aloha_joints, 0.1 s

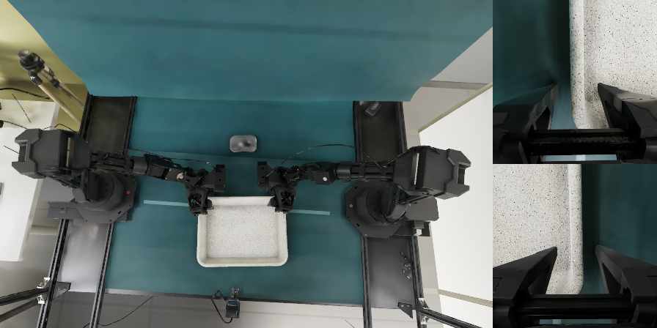R joints -12 5 42 46 29 -50, 11 -102 39, -27 41 -87, 96 5 -27, 41. L joints 9 7 42 -44 25 39, -6 98 23, -24 -40 -88, -96 -6 28, 42. Camera -145 -17 987, 28 0 -96, 5 -100 1
[0.154, 0.114, 0.736, -0.774, 0.439, 0.679, 0.60, -0.216, 0.080, 0.735, 0.796, 0.500, -0.876, 0.59]

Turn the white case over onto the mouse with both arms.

[0.145, 0.130, 0.725, -0.806, 0.420, 0.708, 0.58, -0.201, 0.111, 0.733, 0.811, 0.488, -0.893, 0.58]
